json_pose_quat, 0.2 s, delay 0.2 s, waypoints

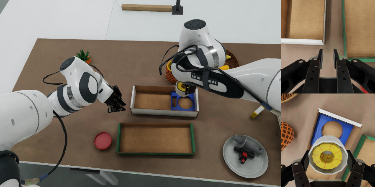R 533 -83 142, -3 -1 -100, -94 -34 3, 73. L 437 195 97, 2 -44 -90, -100 -4 0, 24. Camera -4 16 949, 52 10 -85, 10 -99 -6
{"right": {"position": [0.533, -0.083, 0.142], "rotation": [0.010, 0.817, -0.577, -0.009], "gripper": 0.073}, "left": {"position": [0.437, 0.195, 0.097], "rotation": [0.156, 0.703, -0.675, 0.161], "gripper": 0.024}}

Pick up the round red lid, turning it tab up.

{"right": {"position": [0.521, -0.102, 0.106], "rotation": [0.000, 0.707, -0.707, -0.005], "gripper": 0.033}, "left": {"position": [0.364, 0.254, 0.071], "rotation": [0.047, 0.723, -0.687, 0.050]}}
